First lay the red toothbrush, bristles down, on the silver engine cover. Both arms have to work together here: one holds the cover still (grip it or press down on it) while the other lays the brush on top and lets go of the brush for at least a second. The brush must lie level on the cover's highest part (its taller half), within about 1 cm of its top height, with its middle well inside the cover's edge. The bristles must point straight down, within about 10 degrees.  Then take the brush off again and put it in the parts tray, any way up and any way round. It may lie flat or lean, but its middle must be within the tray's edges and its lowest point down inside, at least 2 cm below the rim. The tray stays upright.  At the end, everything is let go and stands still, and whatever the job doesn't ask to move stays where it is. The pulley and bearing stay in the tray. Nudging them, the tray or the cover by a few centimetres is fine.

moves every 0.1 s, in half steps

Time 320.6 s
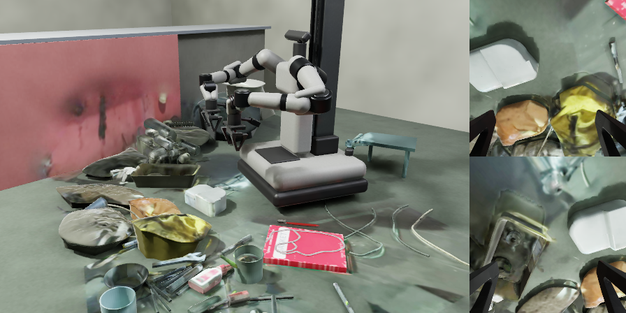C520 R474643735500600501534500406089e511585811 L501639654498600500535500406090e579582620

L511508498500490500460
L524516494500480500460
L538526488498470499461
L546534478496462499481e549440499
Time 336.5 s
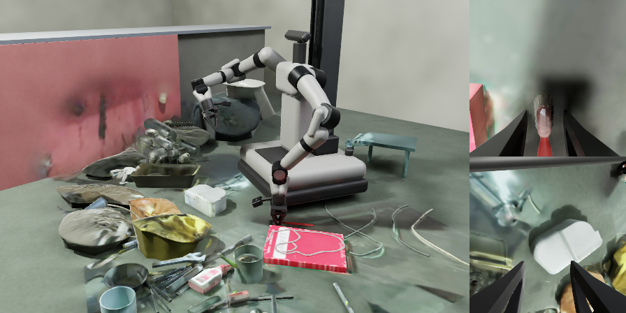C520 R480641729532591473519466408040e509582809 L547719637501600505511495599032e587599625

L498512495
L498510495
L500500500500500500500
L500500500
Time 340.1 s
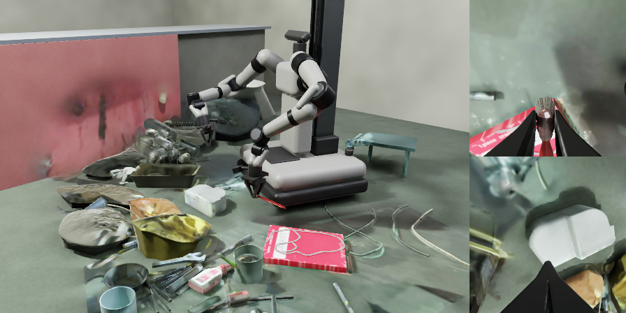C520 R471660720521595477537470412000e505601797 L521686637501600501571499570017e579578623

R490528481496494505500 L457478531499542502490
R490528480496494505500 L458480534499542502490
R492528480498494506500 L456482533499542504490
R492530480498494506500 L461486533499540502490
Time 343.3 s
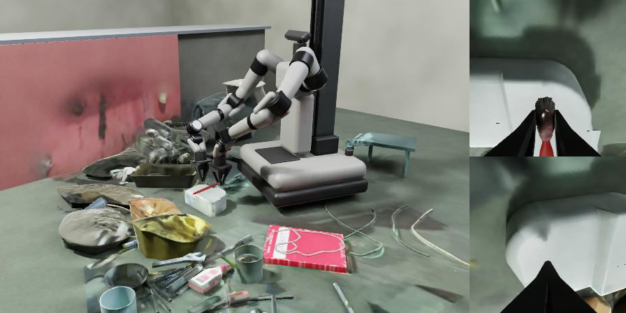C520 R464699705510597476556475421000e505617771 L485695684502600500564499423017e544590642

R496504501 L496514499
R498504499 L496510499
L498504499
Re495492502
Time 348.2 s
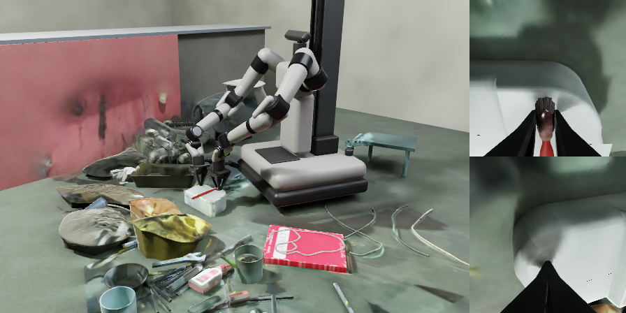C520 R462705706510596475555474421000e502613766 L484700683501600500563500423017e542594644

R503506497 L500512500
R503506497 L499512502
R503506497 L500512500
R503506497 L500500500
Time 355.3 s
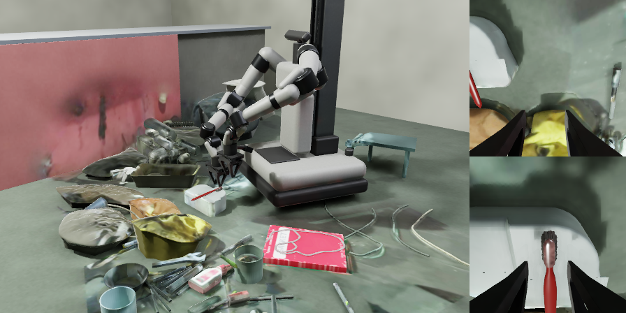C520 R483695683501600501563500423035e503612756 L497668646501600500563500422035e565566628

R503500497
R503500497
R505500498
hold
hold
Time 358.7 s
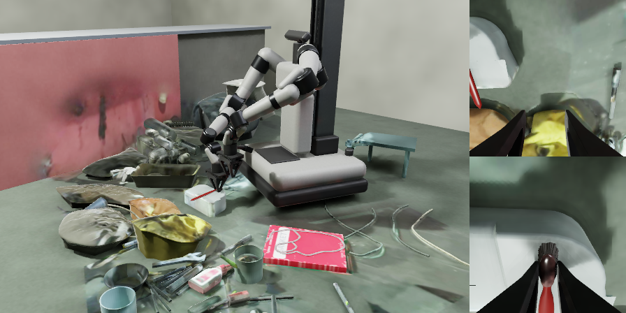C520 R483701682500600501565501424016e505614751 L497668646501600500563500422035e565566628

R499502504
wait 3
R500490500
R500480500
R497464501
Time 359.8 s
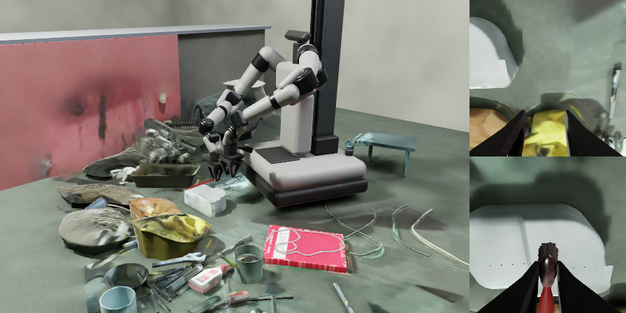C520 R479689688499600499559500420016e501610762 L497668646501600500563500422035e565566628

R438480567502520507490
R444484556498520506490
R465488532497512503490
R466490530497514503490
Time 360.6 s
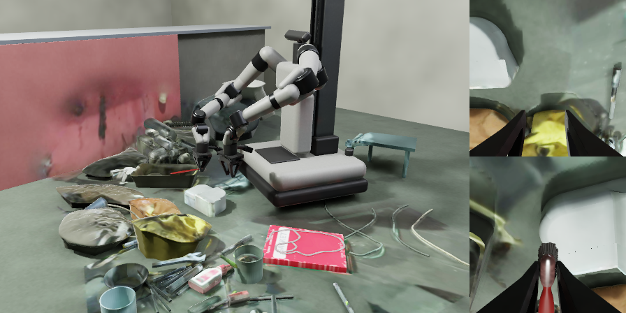C520 R462687709493600501540504408016e500605779 L497668646501600500563500422035e565566628

R463492533495516502490
R451492548496520505490
R464496536499514504490
R468500535497514503490
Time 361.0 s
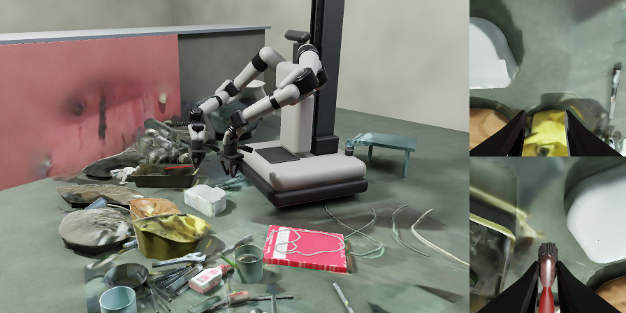C520 R455686717491600500530503405016e501603783 L497668646501600500563500422035e565566628

R461502537495516502490
R448502556498520506490e507504522
R462500540501514504490e505506515
R471510534499514502490
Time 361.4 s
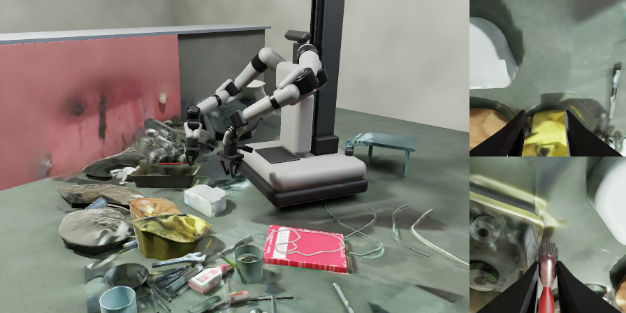C520 R447687725488599499519502402016e502604787 L497668646501600500563500422035e565566628

R464516540497516503490
R450518552496520505490
R467510533499514504490
R475526527499512502490
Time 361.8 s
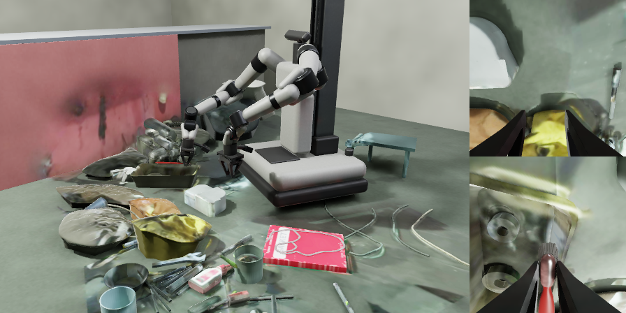C520 R440690734486599500509501400016e503605787 L497668646501600500563500422035e565566628

R472544524497510503490
R470556530497512503490
R488562510498508499490
R496560488
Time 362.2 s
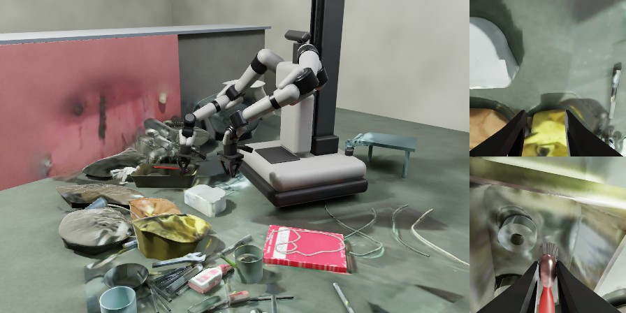C520 R436702741484599501502502400016e503609783 L497668646501600500563500422035e565566628

R502552477
R502540477
R500524483
R499518485
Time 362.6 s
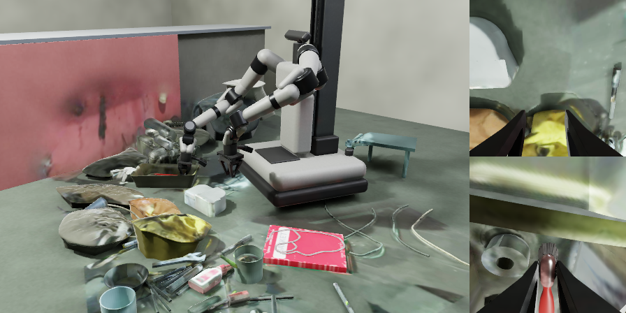C520 R436710740485599501503501400016e503612776 L497668646501600500563500422035e565566628

R496518486
R498518487
R499514485
R495508483
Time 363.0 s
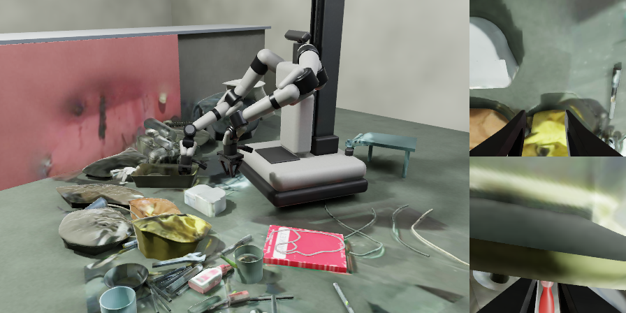C520 R437714740485599501503501400016e502613772 L497668646501600500563500422035e565566628

R496508486
R496508486
R495508485
R496506486
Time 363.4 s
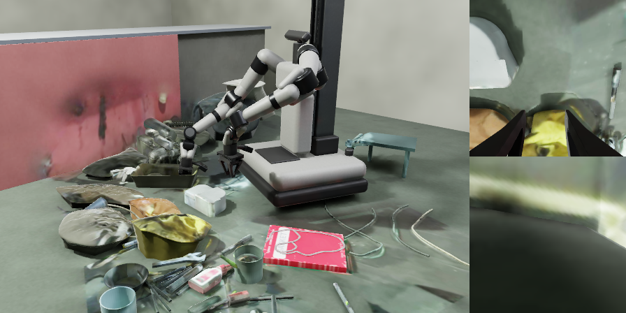C520 R437717741486599501503501400016e502614769 L497668646501600500563500422035e565566628

R495498483
R493494483
R494494487
R493494489
R493494489
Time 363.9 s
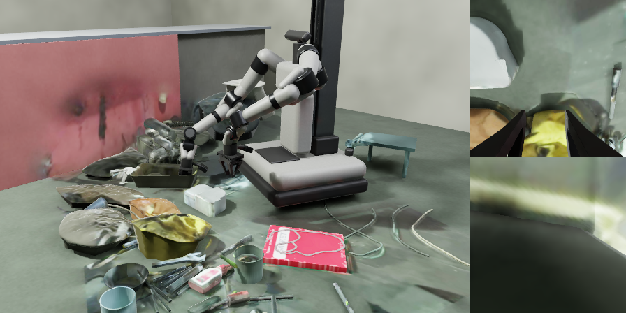C520 R437718739486599500503501400016e502614767 L497668646501600500563500422035e565566628

R494494492
R498496495
hold
hold
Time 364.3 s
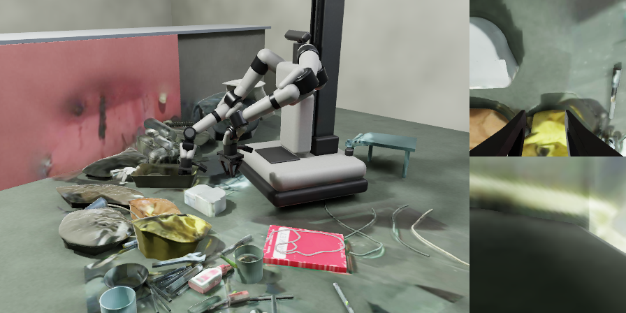C520 R437717739485599500502500400016e502614767 L497668646501600500563500422035e565566628

hold
hold
R500500500500500500514
R500500500499500502512
R500500500499500502510
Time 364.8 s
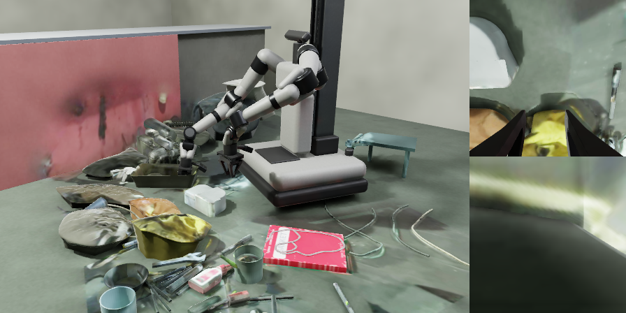C520 R436716737484599498503499400027e502614768 L497668646501600500563500422035e565566628

R501500504
R503504510
R502504505
R504502499
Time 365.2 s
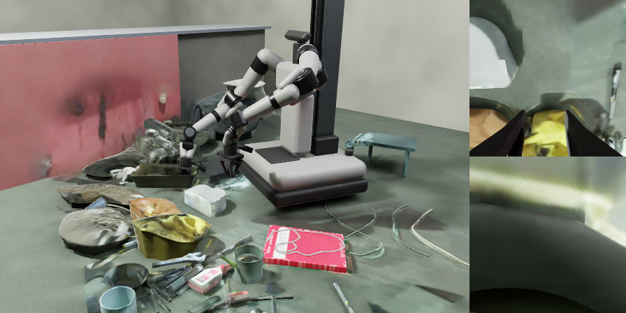C520 R436716738484599499502499400027e502614769 L497668646501600500563500422035e565566628

R503502497
R502478501
R498450499
R492420506
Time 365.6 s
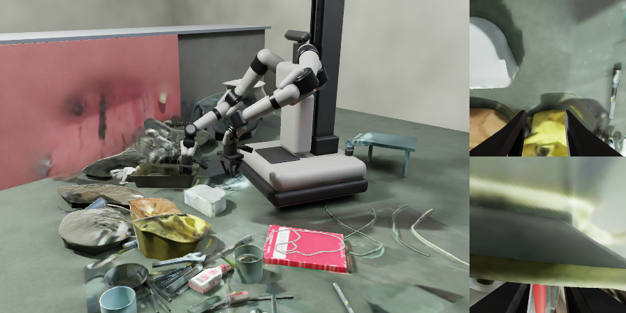C520 R438711736485599498503498400027e503612775 L497668646501600500563500422035e565566628

R490404516
R491396514
R492396512
R505400510503500497500
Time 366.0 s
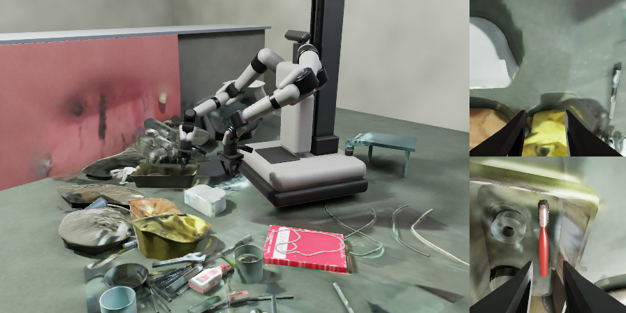C520 R437691738486599498502498400027e503604788 L497668646501600500563500422035e565566628

R517402510503500491500
R539410510502498482500
R557418512502498477500
R554434511503498480500
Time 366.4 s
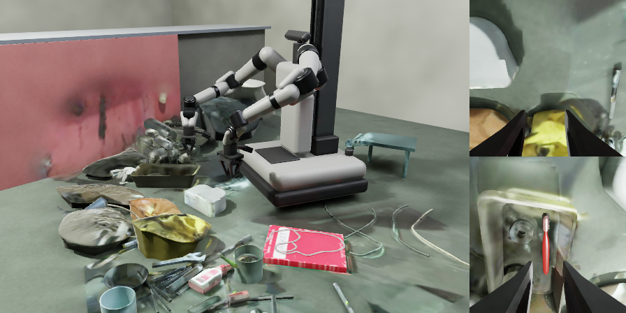C520 R447675739499600499502499400027e503594795 L497668646501600500563500422035e565566628

R541446510502498484500
R520470505501498492500
R506488502
R504498501
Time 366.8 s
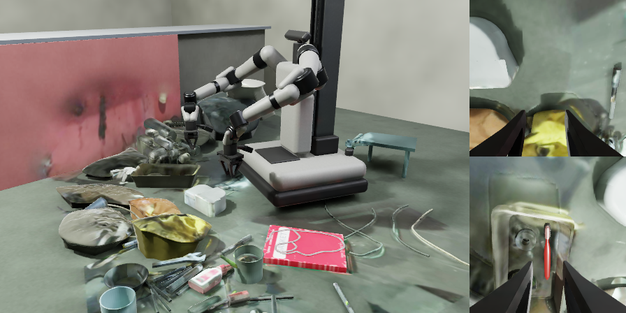C520 R450669739505600499502499400027e503590797 L497668646501600500563500422035e565566628

hold
hold
hold
hold
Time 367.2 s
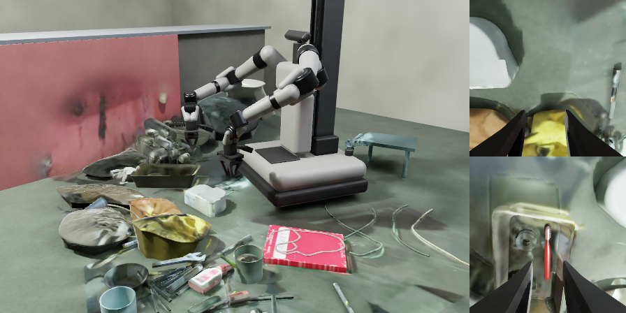C520 R450669739505600499502499400027e503590798 L497668646501600500563500422035e565566628

hold
hold
hold
hold
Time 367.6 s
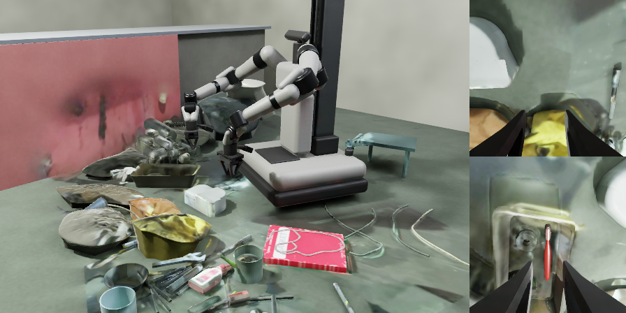C520 R451669739505600499502499400027e503590798 L497668646501600500563500422035e565566628

hold
hold
hold
hold
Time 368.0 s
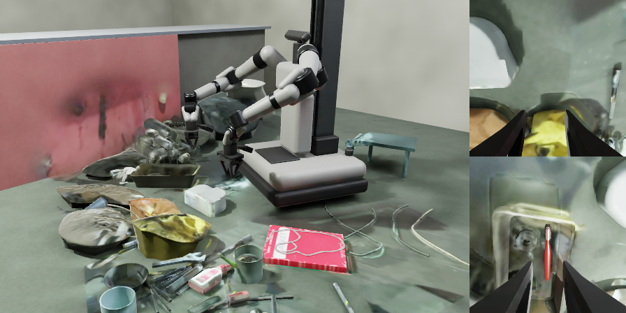C520 R451669739505600499502499400027e503590798 L497668646501600500563500422035e565566628

done
